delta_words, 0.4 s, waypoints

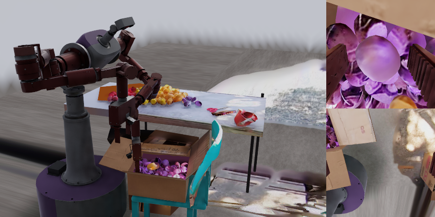R -173 616 1345, -2 100 -3, -35 -3 -94, 92. L -135 910 1572, 3 98 -17, -11 18 98, 52. Camera 738, 0 34 94, 100 0 0

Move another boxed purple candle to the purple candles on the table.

R away 3 tipaway 0 L left 1 down 4 near 1 tipaway 0 close 1
